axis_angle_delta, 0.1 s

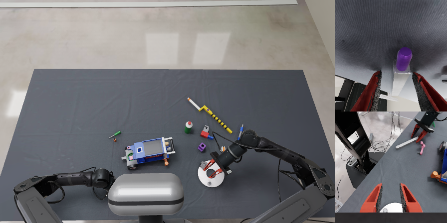R 258 -227 226, -42 61 -67, 85 52 -6, 32. L 188 127 19, -25 -44 -87, 87 -50 0, 41. Camera 65 -30 1208, 45 -3 -89, -3 -100 2

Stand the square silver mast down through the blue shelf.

right position: 0.0 0.0 0.0; rotation: 0.27 -0.15 -0.95 0.1; gripper: 3.2
left position: -0.1 -0.4 -0.3; rotation: -0.96 0.27 0.02 0.4; gripper: 4.2
